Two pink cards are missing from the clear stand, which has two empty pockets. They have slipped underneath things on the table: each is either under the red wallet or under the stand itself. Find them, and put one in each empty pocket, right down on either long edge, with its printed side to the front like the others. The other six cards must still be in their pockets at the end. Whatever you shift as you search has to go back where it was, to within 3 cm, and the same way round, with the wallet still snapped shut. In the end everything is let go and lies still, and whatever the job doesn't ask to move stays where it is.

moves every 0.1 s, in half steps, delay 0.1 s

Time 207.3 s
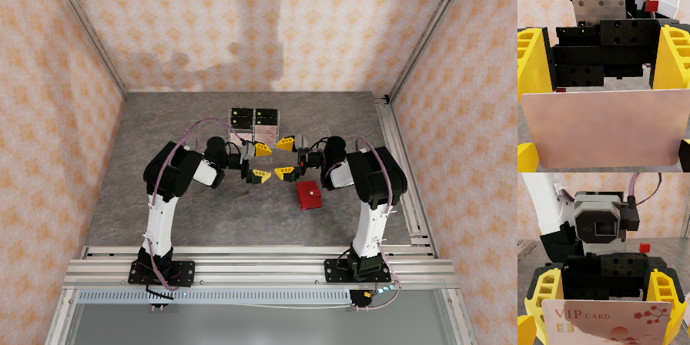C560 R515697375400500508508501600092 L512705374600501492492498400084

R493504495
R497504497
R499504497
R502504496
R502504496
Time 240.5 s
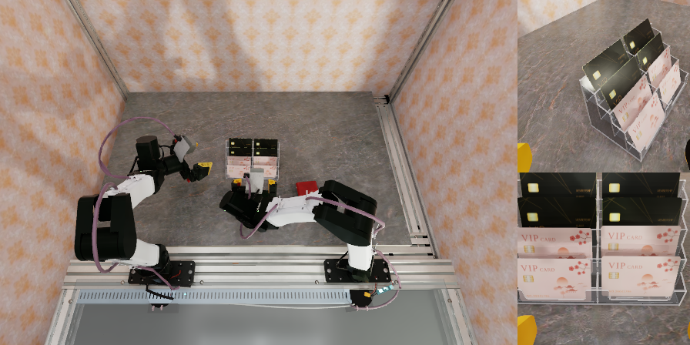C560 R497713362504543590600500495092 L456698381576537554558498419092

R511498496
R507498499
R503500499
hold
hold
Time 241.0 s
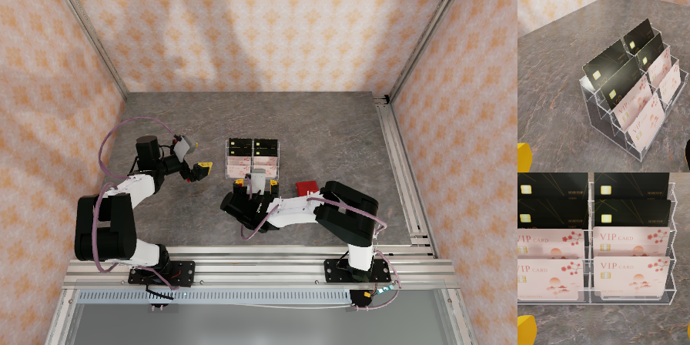C560 R498713362506543590600499494092 L456698381576537554558498419092

hold
hold
hold
hold
hold
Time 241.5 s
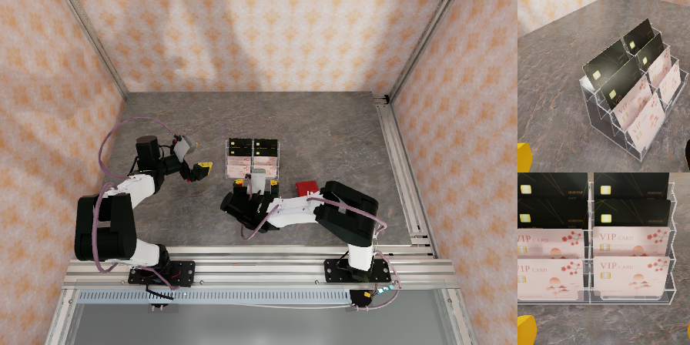C560 R498713362506543590600499494092 L456698381576537554558498419092

hold
hold
hold
hold
hold
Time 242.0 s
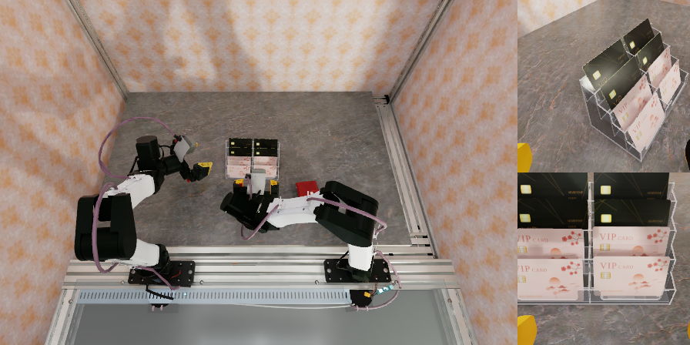C560 R498713362506543590600499494092 L456698381576537554558498419092

done
